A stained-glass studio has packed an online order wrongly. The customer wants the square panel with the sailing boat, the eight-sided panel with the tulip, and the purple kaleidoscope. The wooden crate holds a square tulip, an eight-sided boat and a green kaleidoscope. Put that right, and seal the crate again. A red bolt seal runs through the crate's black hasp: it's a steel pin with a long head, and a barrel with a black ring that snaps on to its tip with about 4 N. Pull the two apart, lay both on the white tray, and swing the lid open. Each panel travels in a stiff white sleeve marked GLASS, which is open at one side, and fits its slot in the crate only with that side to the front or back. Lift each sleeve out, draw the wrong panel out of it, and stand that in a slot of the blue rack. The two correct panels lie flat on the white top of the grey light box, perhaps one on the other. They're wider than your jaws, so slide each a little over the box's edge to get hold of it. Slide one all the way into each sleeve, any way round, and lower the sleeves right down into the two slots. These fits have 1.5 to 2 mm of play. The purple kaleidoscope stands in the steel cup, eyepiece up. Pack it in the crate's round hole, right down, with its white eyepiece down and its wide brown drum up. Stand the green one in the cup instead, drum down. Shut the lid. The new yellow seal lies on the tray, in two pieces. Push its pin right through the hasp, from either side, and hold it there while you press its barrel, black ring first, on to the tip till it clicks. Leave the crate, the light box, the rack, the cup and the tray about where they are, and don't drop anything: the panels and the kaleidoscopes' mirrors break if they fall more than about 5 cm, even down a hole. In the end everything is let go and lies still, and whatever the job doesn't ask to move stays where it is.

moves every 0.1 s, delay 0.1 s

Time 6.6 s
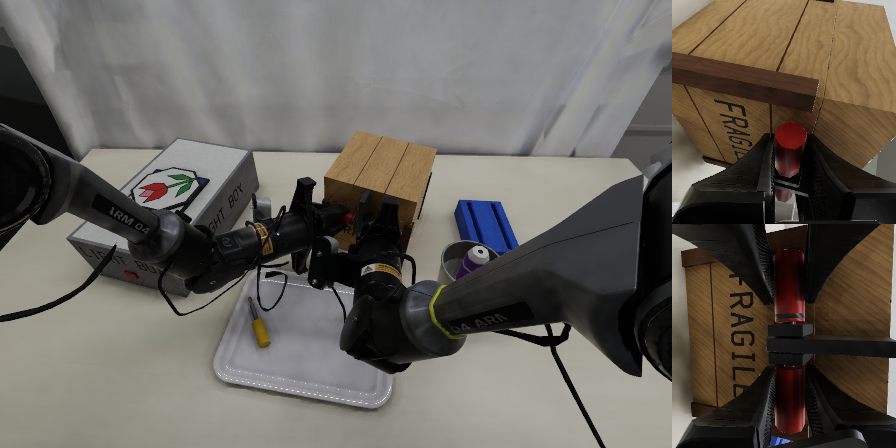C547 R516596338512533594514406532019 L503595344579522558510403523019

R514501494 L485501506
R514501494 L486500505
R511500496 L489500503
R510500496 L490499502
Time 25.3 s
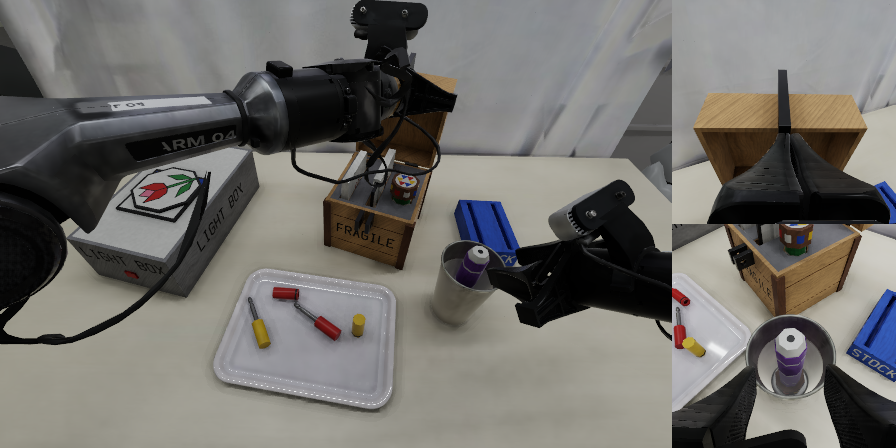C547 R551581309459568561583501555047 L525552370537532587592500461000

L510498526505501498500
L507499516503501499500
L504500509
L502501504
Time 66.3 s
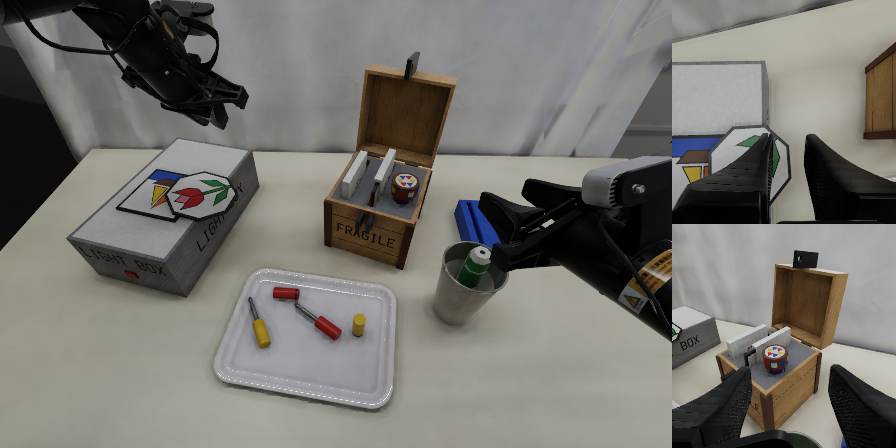C547 R546558318464521591593501537053 L457561360512586549596503472021

L541497505509492504500
L541506506510494503500
L543511506511495501500
L545517507512497499500
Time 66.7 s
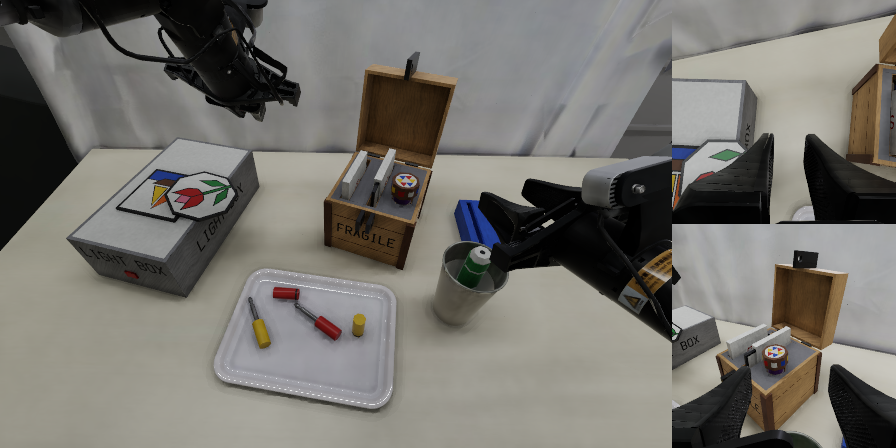C547 R546558318464521591593501537053 L471559360504581558597510479021

L547522505512499498500
L551529500511502497500
L554533495510505496500
L559535487509509494500
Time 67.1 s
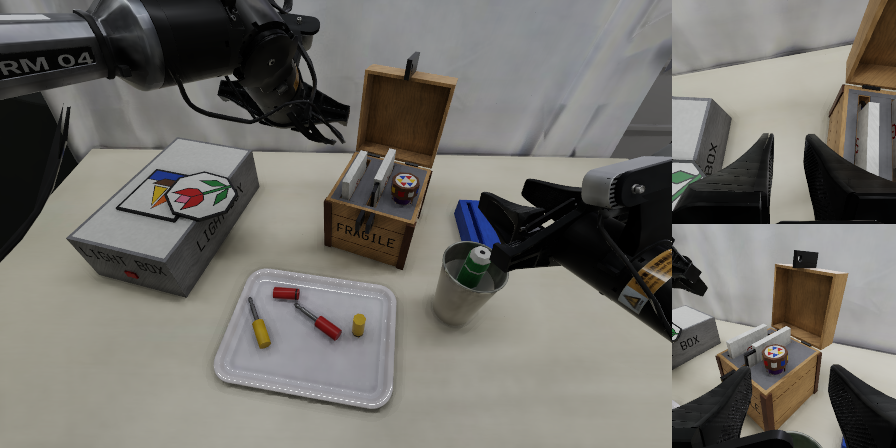C547 R546558318464521591593501537053 L487564360505573568598510482021

L563536481507512493500
L566537471505515492500
L567539464503516491500
L546530473501512494500
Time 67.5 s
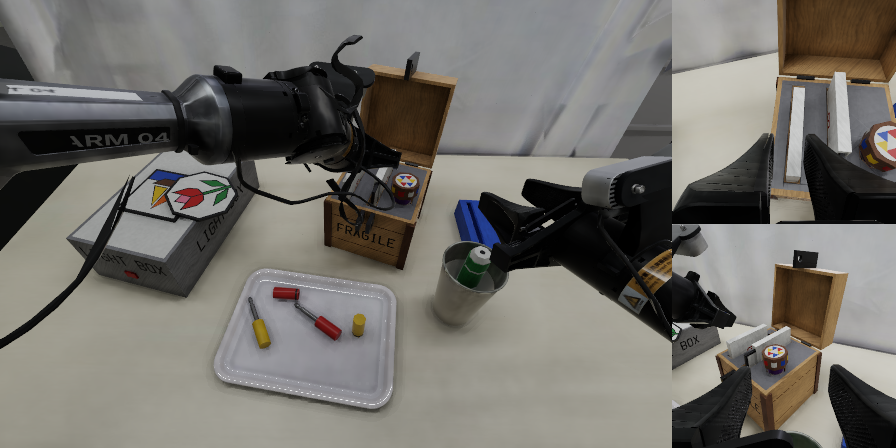C547 R546558318464521591593501537053 L507574353520566573595504470021

L524519486500507497500
L506511496
L499508501
L498508501
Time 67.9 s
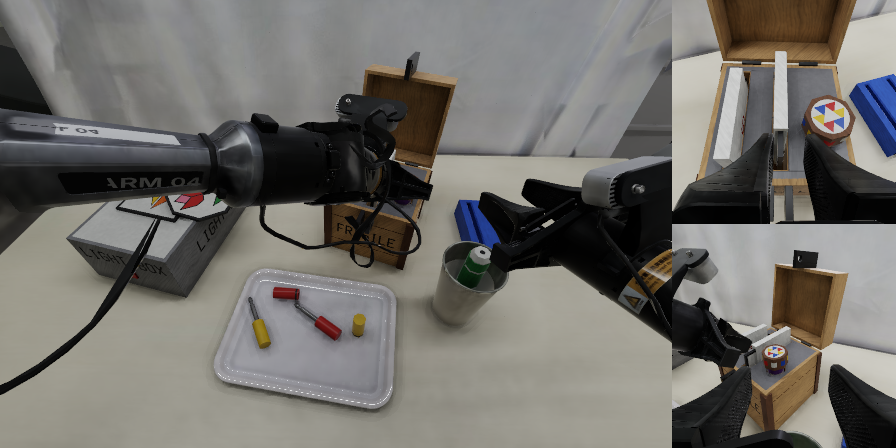C547 R546558318464521591593501537053 L516578347529564571593500463021

L498507501
L498506501
L499504501
hold
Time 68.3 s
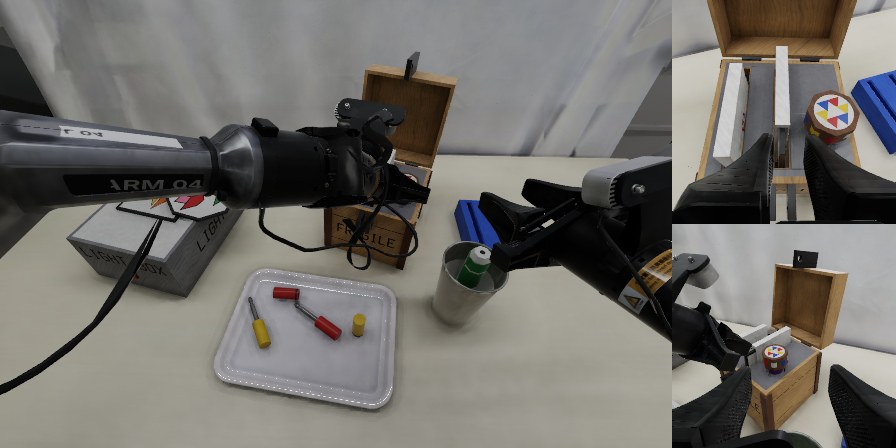C547 R546558318464521591593501537053 L516580347529564571593500462021

hold
hold
hold
L502506508
L505512516
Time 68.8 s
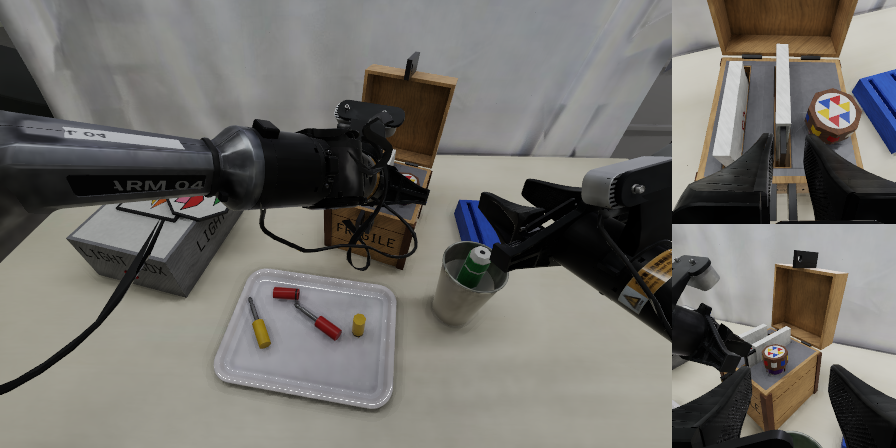C547 R546558318464521591593501537053 L516581347529565571593500462021

L507515522
L508514523501499499500
L508509519
L507505515
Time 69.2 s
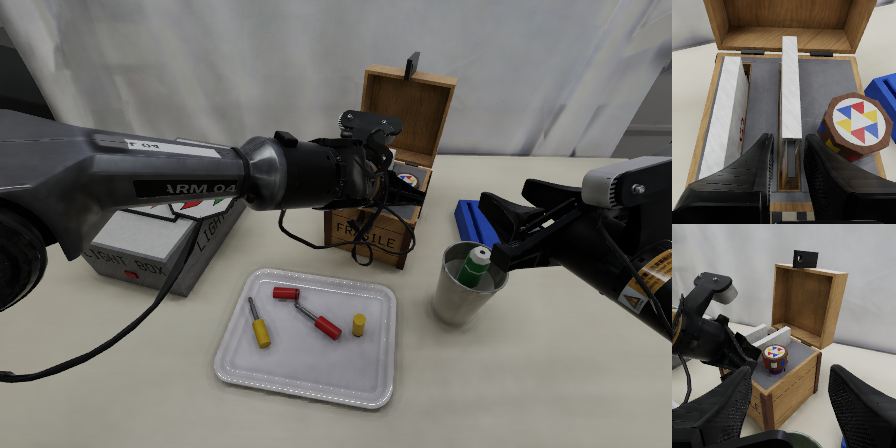C547 R546558318464521591593501537053 L517588354527566570593500463021

L506500510
L504497506
L503495503
L503495502
